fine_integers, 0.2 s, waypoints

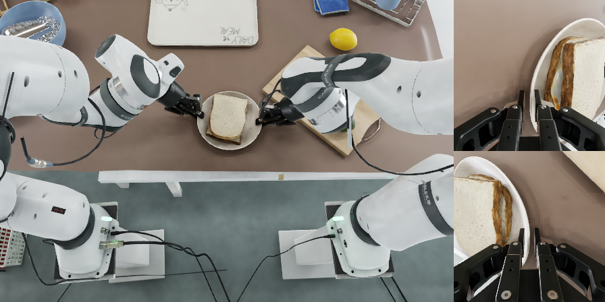R 286 -117 24, 5 58 -81, -6 -81 -58, 16. L 311 72 24, -9 -56 -83, -14 -81 56, 15. Camera -140 7 901, 36 -2 -93, -1 -100 2
28619,-11746,2414,-25211,948,-428,1550,31127,7202,2377,25360,-2181,-522,1451

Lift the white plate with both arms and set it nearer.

28525,-11786,2762,-25497,1118,-345,1579,31222,7094,2633,25398,-2238,-686,1669
